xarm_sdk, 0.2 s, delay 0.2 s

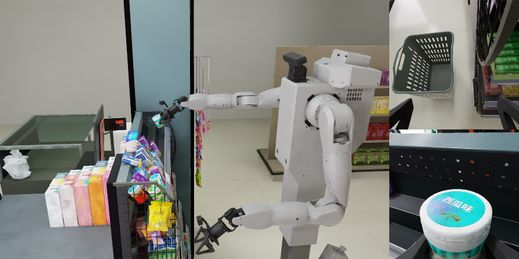R 736 -609 130, 79 34 -51, 30 -94 -17, 51. L 600 280 -161, 78 6 -62, -3 -99 -14, 89. Base. Camera 761 1517 846, -11 -93 -34, -99 12 0
right.set_servo_cartesian([736.5, -609.3, 130.0, -161.3, -57.5, 1.6])
right.set_gripper_position(483)
left.set_servo_cartesian([600.4, 279.9, -161.1, -167.0, -50.6, -12.1])
left.set_gripper_position(843)
base.move(0.0, 0.0, 0.0)

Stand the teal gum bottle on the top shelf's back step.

right.set_servo_cartesian([758.4, -614.3, 112.2, -161.1, -57.5, 1.5])
right.set_gripper_position(379)
left.set_servo_cartesian([600.4, 279.9, -161.1, -167.0, -50.5, -12.1])
